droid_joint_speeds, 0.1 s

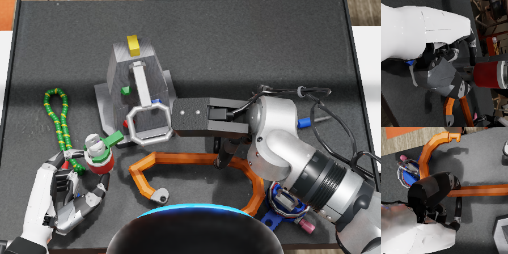R joints -57 -32 51 3 -20 58 54, 313 -52 69, -36 33 -87, 92 -4 -39, 15, tips 5 85 181, -5 118 177, -14 82 116, -32 84 115, -51 89 116. L joints 13 42 -24 2 -27 -31 13, 277 122 125, 55 -83 6, -83 -55 4, 28, tips -3 -79 182, -12 -124 179, -21 -81 116, -38 -83 114, -56 -87 113. Camera 2 17 861, 42 -3 -91, -1 -100 3

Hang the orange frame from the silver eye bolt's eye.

[-0.01, 0.00, 0.01, -0.05, -0.01, 0.06, 0.03, 1.00, 0.000, 0.000, 0.000, 0.000, 0.000, 0.000, 0.000, 0.000, 0.000, 0.000, 0.000, 0.000, 0.000, 0.000, 0.000, 0.00, 0.00, 0.00, 0.00, 0.00, 0.00, 0.00, 1.00, 0.000, 0.000, 0.000, 0.000, 0.000, 0.000, 0.000, 0.000, 0.000, 0.000, 0.000, 0.000, 0.000, 0.000, 0.000]
